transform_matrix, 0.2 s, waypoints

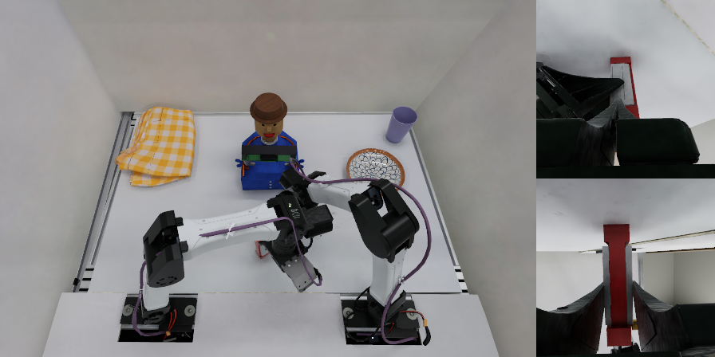R 182 8 69, -43 57 -70, -80 -60 1, 32. L 145 -12 127, -3 5 -100, -60 80 6, 0. Camera -139 -17 935, 53 2 -85, 1 -100 -2
right matrix: 0.414 -0.804 -0.428 0.182 -0.567 -0.595 0.569 0.008 -0.712 0.007 -0.702 0.069; gripper: 0.032
left matrix: -0.802 -0.596 -0.030 0.145 -0.597 0.801 0.049 -0.012 -0.005 0.057 -0.998 0.127; gripper: 0.000

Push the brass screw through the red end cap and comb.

right matrix: 0.413 -0.793 -0.449 0.176 -0.571 -0.609 0.551 0.004 -0.710 0.029 -0.704 0.068; gripper: 0.021
left matrix: -0.802 -0.598 -0.001 0.154 -0.596 0.799 0.083 -0.001 -0.048 0.067 -0.997 0.127
